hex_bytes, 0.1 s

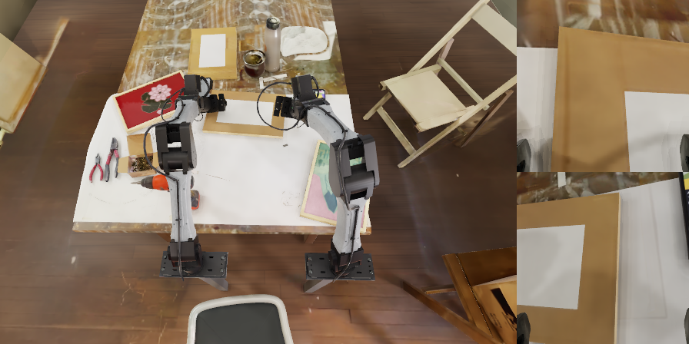R 99 800 674, -17 74 65, 97 24 -2, 97. L -204 902 791, 26 73 63, 96 -25 -10, 95. Camera 933, -2 89 46, 100 2 0

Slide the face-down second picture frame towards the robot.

7E47808F880080080000D800800800800800800094
